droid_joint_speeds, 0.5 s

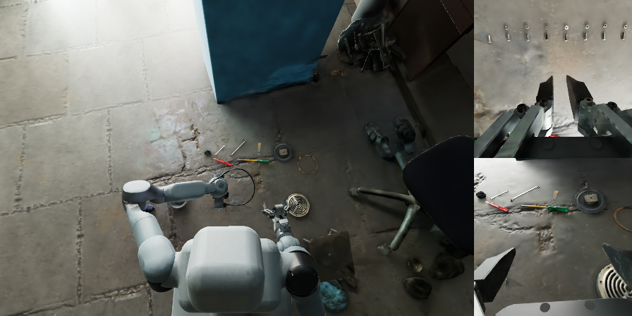R joints -115 72 28 122 11 -13 3, 296 -216 228, 80 11 -59, 14 -99 2, 101. L joints 5 -57 71 -99 41 -12 69, 323 73 140, 0 1 -100, 0 100 1, 16. Camera 77 -24 1554, 33 0 -94, 0 -100 0

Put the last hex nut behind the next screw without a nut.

done
